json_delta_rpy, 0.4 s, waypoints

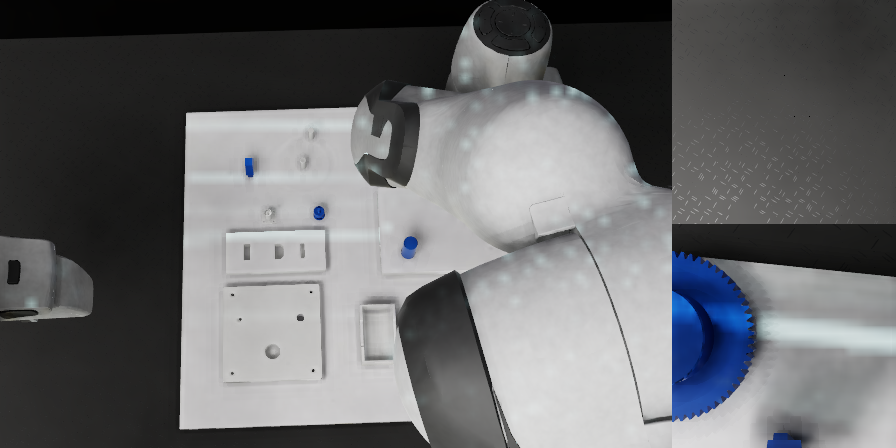R 561 -203 31, 0 0 -100, 9 -100 0, 11. L 371 298 132, 0 0 -100, 0 -100 0, 33. Camera 147 -23 1006, 32 -2 -95, -6 -100 0

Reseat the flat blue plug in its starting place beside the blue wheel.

{"right": {"position": {"x": 1.6, "y": -1.1, "z": -0.1}, "rotation": {"roll": -0.1, "pitch": 0.1, "yaw": -0.1}, "grip": 0.06}, "left": {"position": {"x": 0.0, "y": 0.1, "z": -0.1}, "rotation": {"roll": 0.0, "pitch": -0.1, "yaw": 0.0}}}
